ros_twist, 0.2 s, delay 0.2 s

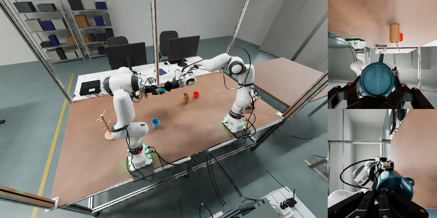R 445 125 339, 20 97 -14, -3 -13 -99, 8. L 447 135 308, -19 -96 -21, 98 -19 0, 78. Camera -558 478 1093, 66 -25 -71, -35 -94 0

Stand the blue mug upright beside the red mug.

right_twist: {linear: {x: -0.020, y: -0.086, z: 0.015}, angular: {x: 0.00, y: 0.00, z: 0.00}}
right_gripper: {position: 0.000}
left_twist: {linear: {x: 0.015, y: 0.077, z: 0.016}, angular: {x: 0.00, y: 0.00, z: 0.00}}
left_gripper: {position: 0.089}
